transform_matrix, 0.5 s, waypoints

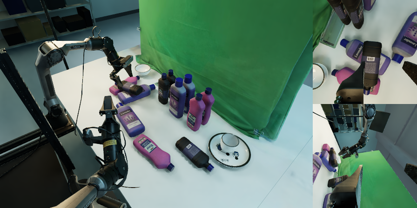R 153 -70 306, 43 86 27, -6 -27 96, 99. L 386 238 153, 21 -36 -91, -92 -40 -6, 90. Camera -8 -550 771, 45 58 -68, 79 -61 0
right matrix: -0.901 -0.060 0.431 0.153 0.430 -0.272 0.861 -0.070 0.066 0.960 0.271 0.306; gripper: 0.099
left matrix: 0.340 -0.916 0.214 0.386 -0.844 -0.397 -0.360 0.238 0.415 -0.059 -0.908 0.153; gripper: 0.090

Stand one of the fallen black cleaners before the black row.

right matrix: -0.899 -0.056 0.434 0.151 0.432 -0.274 0.859 -0.070 0.071 0.960 0.271 0.308
left matrix: 0.288 -0.935 0.207 0.405 -0.883 -0.343 -0.321 0.281 0.371 -0.090 -0.924 0.137
